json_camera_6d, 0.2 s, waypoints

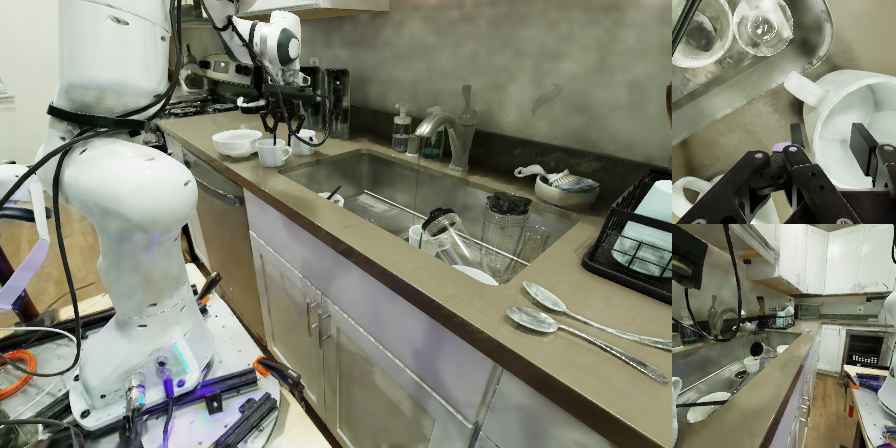R -171 -257 1026, -11 87 48, -98 -1 -22, 41. Camera 352, -1 -87 -49
{"arm": {"position": [-0.171, -0.257, 1.026], "rotation": [0.187, 0.491, -0.851, -0.976, -0.005, -0.218], "gripper": 0.041}}

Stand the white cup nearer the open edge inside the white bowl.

{"arm": {"position": [-0.167, -0.249, 1.035], "rotation": [0.193, 0.484, -0.853, -0.977, 0.010, -0.215], "gripper": 0.040}}
